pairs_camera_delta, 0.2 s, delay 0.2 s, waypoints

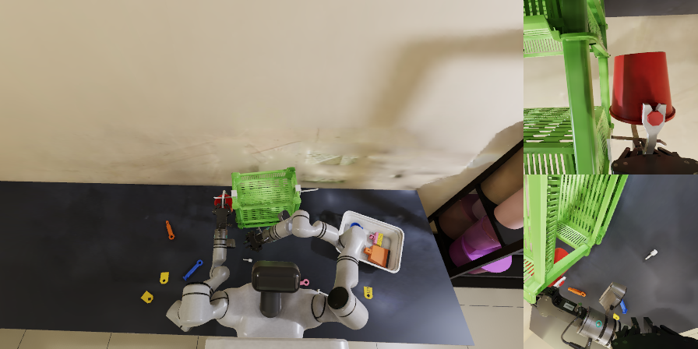R -62 302 1185, -63 42 66, 46 88 -12, 15. L -182 126 1289, 0 -92 38, -100 -2 -3, 8. Camera 1422, -1 -54 -84

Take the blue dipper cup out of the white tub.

R: position x=-1 y=+0 z=+0 rotation rx=-0.1 ry=-0.3 rz=+0.0 | L: position x=+4 y=+1 z=+5 rotation rx=-0.2 ry=+0.2 rz=-0.4 grip=-8
